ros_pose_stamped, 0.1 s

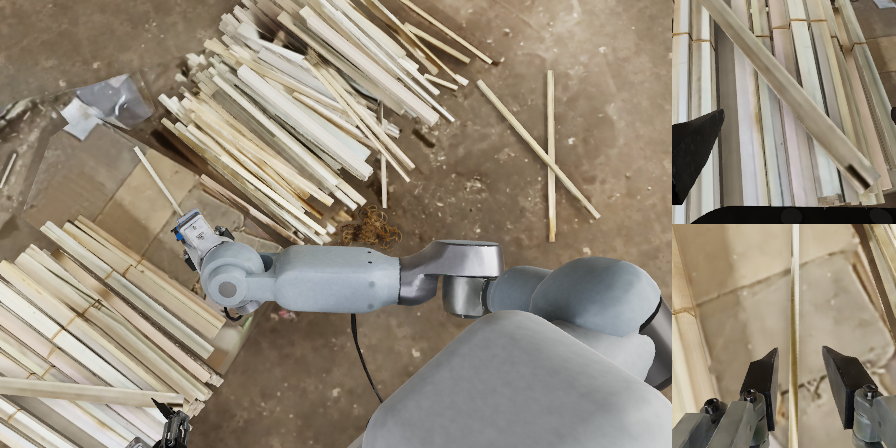R 539 41 171, 53 -1 -85, -3 -100 -1, 31. L 319 302 363, 82 10 -56, 12 -99 0, 101. Camera 117 66 1437, 21 -18 -96, -65 -76 0
right_pose: {position: {x: 0.5386, y: 0.0413, z: 0.1715}, orientation: {x: -0.961, y: 0.017, z: -0.276, w: 0.001}}
right_gripper: {position: 0.0306}
left_pose: {position: {x: 0.3191, y: 0.3020, z: 0.3633}, orientation: {x: -0.881, y: -0.054, z: -0.469, w: 0.028}}
left_gripper: {position: 0.1014}

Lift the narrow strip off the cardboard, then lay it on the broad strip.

right_pose: {position: {x: 0.5845, y: 0.0405, z: 0.1474}, orientation: {x: -0.965, y: 0.041, z: -0.258, w: -0.008}}
right_gripper: {position: 0.0283}
